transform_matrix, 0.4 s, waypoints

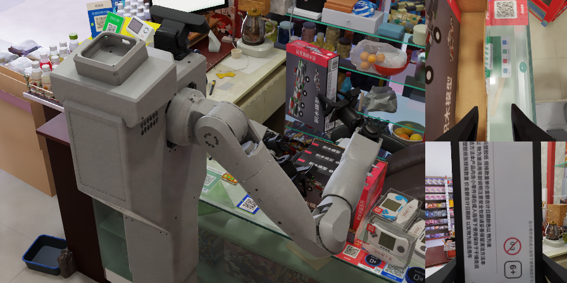R 575 -309 446, 40 86 30, 91 -42 -2, 59. L 389 -325 132, -4 -57 -82, -100 6 0, 31. Base. Head 0 55. Camera -1113 -822 1466, 71 40 -58, 49 -87 0
right matrix: -0.107 0.909 0.403 0.575 -0.285 -0.416 0.864 -0.309 0.953 -0.022 0.303 0.446; gripper: 0.059
left matrix: -0.053 -0.998 -0.036 0.389 -0.817 0.063 -0.573 -0.325 0.574 -0.001 -0.819 0.132; gripper: 0.031
base: 0.000 0.000 0.000
head: 0.000 0.958

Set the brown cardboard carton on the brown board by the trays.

right matrix: -0.107 0.909 0.403 0.576 -0.284 -0.416 0.864 -0.309 0.953 -0.022 0.303 0.446; gripper: 0.018
left matrix: -0.068 -0.997 -0.037 0.388 -0.859 0.078 -0.506 -0.360 0.508 -0.002 -0.862 0.102
